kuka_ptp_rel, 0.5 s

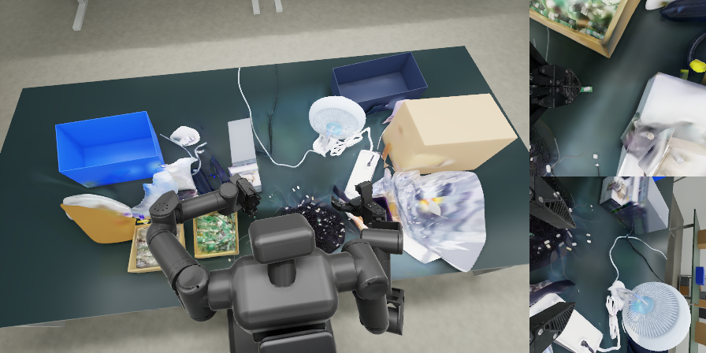R joints 26 -12 -30 -156 -3 72 43, 369 -315 216, 77 25 -59, 30 -95 -2, 108. L joints 111 146 81 -98 161 -4 71, 378 74 27, -7 -4 -100, 45 -89 0, 2. Camera -107 40 1351, 45 -3 -89, -11 -99 -2

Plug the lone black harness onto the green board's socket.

L: PTP_REL {A1 0.37, A2 0.28, A3 -0.27, A4 0.62, A5 -0.27, A6 0.18, A7 -0.50}
L: GRIP(0.0)
